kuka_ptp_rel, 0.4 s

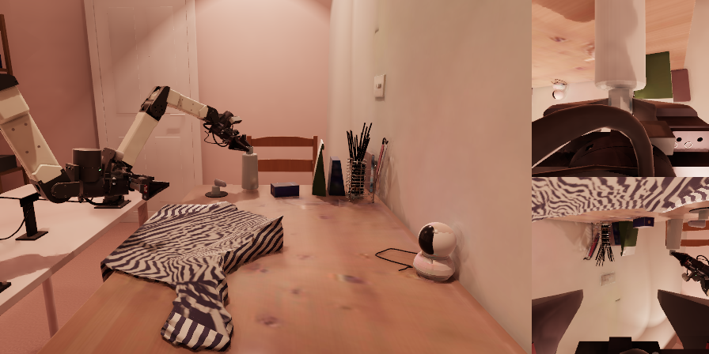R joints 52 92 23 63 9 0, 267 8 172, 71 69 -11, -70 72 0, 87. L joints 46 125 104 -36 57 53, 458 572 178, 81 -36 -47, 42 91 1, 30. Camera 596 -908 394, -4 97 -22, 100 4 -1

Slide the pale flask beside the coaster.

R: GRIP(87.8)
L: PTP_REL {A1 -0.02, A2 0.50, A3 -1.75, A4 2.31, A5 -0.01, A6 -0.02}
L: GRIP(0.0)
